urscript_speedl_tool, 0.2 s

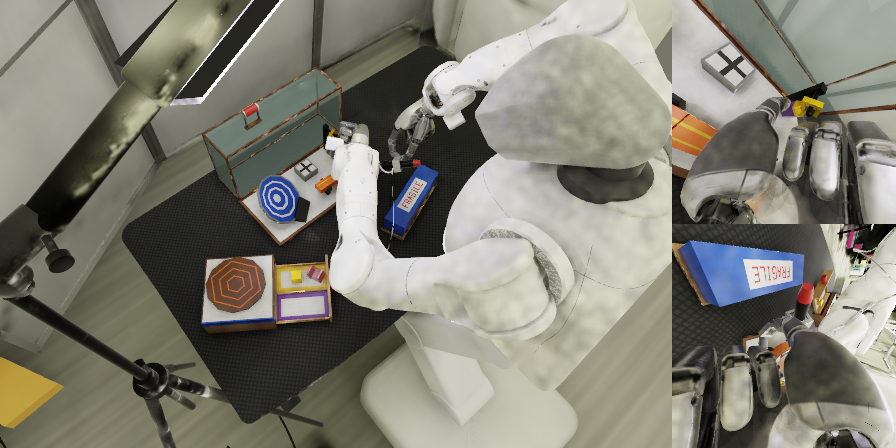R 174 947 774, -15 69 -70, 39 -61 -69, 20, tips -38 -83 197, -37 -111 197, -18 -77 99, 1 -78 93, 19 -85 82. L -11 977 857, -70 38 61, 65 -1 76, 21, tips -45 83 195, -44 112 196, -21 74 101, -1 77 95, 18 83 84. Camera 1043, 0 86 52, 100 0 0

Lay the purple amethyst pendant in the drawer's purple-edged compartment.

speedl(in_tool([0.000, 0.000, 0.000, 0.00, 0.00, 0.00]), a=5) # right
rq_move(255) # right
set_thumb([0.000, 0.000, 0.000]) # right
set_index([0.000, 0.000, 0.000]) # right
set_middle([0.000, 0.000, 0.000]) # right
set_ring([0.000, 0.000, 0.000]) # right
set_little([0.000, 0.000, 0.000]) # right
speedl(in_tool([0.014, 0.000, -0.005, 0.00, 0.00, 0.00]), a=5) # left
rq_move(255) # left
set_thumb([0.000, 0.000, 0.000]) # left
set_index([0.000, 0.000, 0.000]) # left
set_middle([0.000, 0.000, 0.000]) # left
set_ring([0.000, 0.000, 0.000]) # left
set_little([0.000, 0.000, 0.000]) # left
